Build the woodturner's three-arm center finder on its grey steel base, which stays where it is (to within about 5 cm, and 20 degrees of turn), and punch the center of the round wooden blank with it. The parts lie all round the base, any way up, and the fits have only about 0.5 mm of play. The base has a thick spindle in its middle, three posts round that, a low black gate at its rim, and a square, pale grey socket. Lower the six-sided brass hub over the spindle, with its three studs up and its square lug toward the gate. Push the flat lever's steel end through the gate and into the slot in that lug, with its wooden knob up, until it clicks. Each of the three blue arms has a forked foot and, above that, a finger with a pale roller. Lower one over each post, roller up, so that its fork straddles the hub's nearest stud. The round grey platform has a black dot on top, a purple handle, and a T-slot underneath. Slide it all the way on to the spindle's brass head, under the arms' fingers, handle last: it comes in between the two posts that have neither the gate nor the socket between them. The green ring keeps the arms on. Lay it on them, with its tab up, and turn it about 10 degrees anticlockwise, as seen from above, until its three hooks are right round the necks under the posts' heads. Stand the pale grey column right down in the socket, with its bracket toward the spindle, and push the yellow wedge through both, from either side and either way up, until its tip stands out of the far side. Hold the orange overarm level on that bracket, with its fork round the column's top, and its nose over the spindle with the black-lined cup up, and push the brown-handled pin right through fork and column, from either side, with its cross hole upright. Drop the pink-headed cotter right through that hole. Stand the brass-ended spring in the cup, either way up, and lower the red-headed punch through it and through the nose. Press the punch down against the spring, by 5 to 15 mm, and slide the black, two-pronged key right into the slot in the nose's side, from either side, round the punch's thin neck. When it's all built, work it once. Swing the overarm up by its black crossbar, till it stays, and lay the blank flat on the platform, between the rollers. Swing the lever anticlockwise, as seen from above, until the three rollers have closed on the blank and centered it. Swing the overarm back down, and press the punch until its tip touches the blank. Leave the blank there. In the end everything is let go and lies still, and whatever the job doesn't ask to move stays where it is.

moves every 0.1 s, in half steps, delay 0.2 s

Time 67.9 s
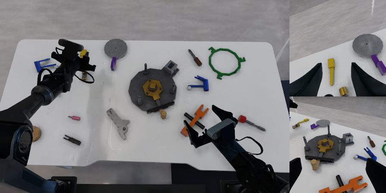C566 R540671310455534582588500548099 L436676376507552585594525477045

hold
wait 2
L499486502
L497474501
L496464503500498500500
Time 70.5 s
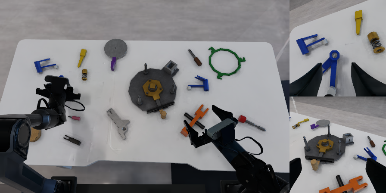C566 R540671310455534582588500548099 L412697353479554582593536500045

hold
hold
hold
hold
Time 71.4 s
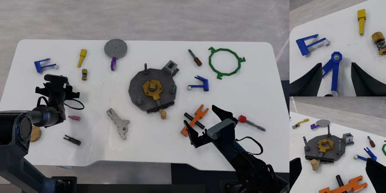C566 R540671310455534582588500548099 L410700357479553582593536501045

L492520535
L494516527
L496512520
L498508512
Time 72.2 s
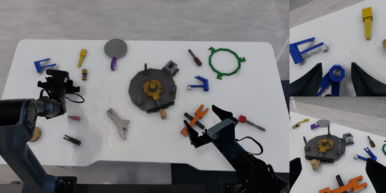C566 R540671310455534582588500548099 L408705365479553582593536501045

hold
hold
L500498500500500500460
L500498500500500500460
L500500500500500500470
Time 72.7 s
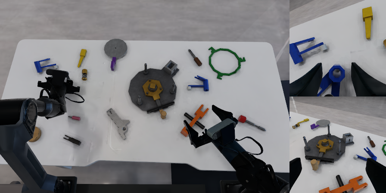C566 R540671310455534582588500548099 L408705365479553582593536501030

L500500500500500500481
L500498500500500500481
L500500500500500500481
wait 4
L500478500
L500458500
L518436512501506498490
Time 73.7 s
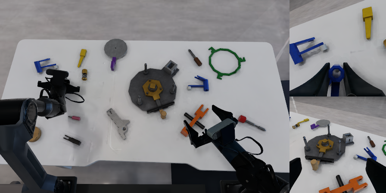C566 R540671310455534582588500548099 L408705365479553582593536500020

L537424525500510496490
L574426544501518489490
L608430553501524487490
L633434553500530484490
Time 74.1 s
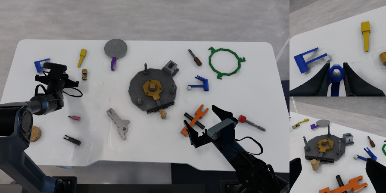C566 R540671310455534582588500548099 L412694369484552584594534497020

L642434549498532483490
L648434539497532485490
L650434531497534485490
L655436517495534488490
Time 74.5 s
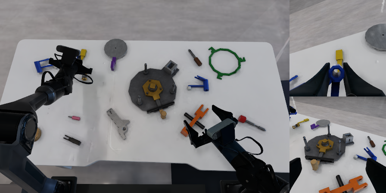C566 R540671310455534582588500548099 L434683379503553585595526481020

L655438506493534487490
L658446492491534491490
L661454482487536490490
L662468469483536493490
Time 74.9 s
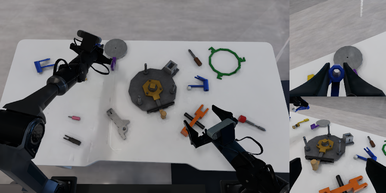C566 R540671310455534582588500548099 L459672382522553582591519463020

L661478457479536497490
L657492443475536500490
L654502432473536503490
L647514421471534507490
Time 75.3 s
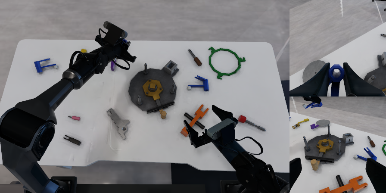C566 R540671310455534582588500548099 L486667378540559571582512444020

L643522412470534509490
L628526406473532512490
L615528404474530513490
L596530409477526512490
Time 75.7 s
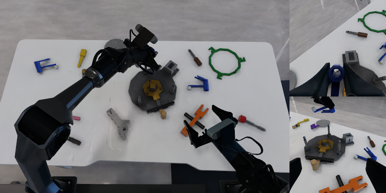C566 R540671310455534582588500548099 L510669365549569552570505428020

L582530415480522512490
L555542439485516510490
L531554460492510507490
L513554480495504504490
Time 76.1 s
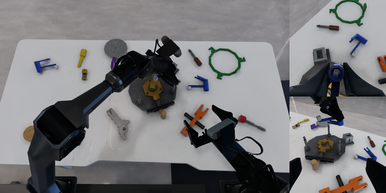C566 R540671310455534582588500548099 L524674352551577538560500420020

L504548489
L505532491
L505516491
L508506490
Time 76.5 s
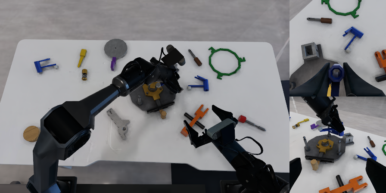C566 R540671310455534582588500548099 L525681351549579537559500420020

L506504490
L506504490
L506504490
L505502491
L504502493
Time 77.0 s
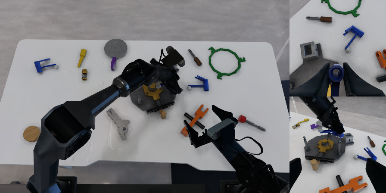C566 R540671310455534582588500548099 L525682350549579536559500419020

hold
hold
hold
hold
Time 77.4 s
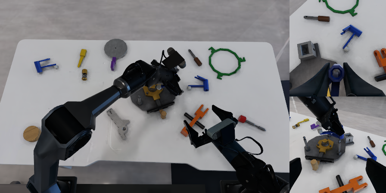C566 R540671310455534582588500548099 L526682349550579536559500419020

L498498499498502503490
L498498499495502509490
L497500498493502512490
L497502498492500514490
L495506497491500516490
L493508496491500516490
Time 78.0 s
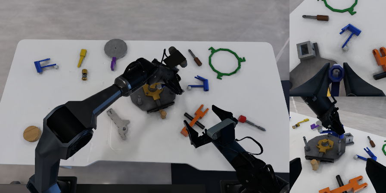C566 R540671310455534582588500548099 L526681349547582533557500418020

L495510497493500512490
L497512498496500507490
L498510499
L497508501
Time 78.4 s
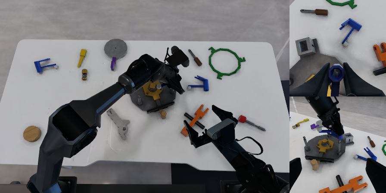C566 R540671310455534582588500548099 L526682349542586530557501418020

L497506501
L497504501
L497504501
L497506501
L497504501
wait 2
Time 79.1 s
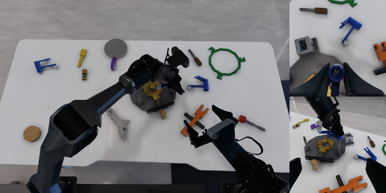C566 R540671310455534582588500548099 L525683349542586530557501418020

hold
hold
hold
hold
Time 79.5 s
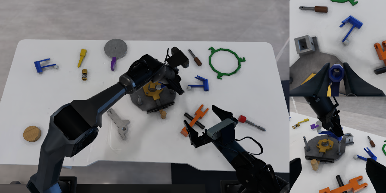C566 R540671310455534582588500548099 L525684349541586530557501418020

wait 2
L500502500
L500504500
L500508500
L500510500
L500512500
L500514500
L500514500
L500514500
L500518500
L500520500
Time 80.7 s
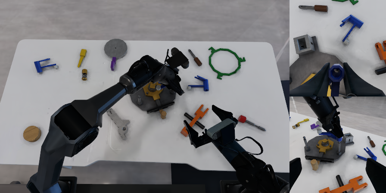C566 R540671310455534582588500548099 L525685349541586530557501418020

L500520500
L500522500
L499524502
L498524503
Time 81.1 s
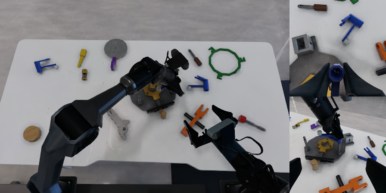C566 R540671310455534582588500548099 L525687348541586530557501418020

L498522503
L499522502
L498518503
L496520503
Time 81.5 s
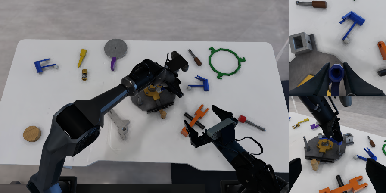C566 R540671310455534582588500548099 L525690348541586530557501418020

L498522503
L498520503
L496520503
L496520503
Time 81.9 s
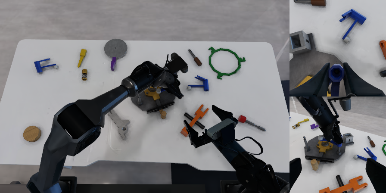C566 R540671310455534582588500548099 L525692348541586530557501418020

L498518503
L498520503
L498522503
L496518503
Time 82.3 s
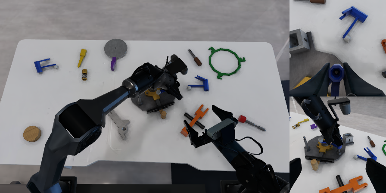C566 R540671310455534582588500548099 L525695348541586530557501418020

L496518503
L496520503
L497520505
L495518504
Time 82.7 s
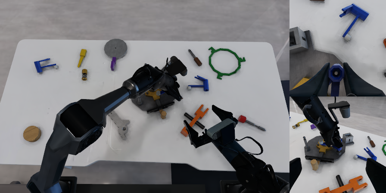C566 R540671310455534582588500548099 L525697348541586530557501418020

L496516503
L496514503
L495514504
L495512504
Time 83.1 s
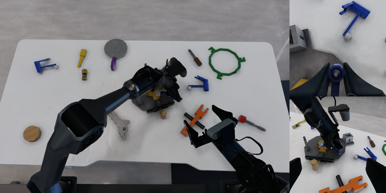C566 R540671310455534582588500548099 L525698348541586530557501418020

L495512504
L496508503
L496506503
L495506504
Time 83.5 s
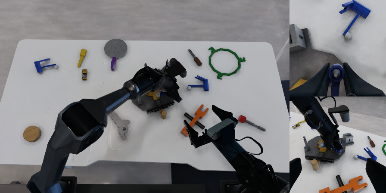C566 R540671310455534582588500548099 L525699348541586529557501418020

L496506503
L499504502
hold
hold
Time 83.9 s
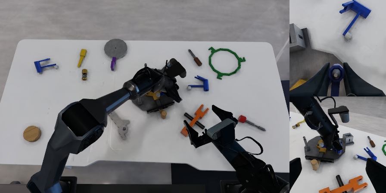C566 R540671310455534582588500548099 L526700348542586530557501418020

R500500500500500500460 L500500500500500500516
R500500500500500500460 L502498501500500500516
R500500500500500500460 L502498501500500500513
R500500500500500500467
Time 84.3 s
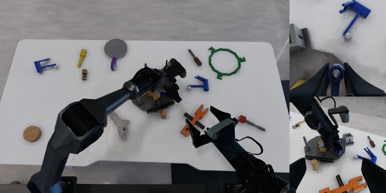C566 R540671310455534582588500548065 L526700349542586530557501418034

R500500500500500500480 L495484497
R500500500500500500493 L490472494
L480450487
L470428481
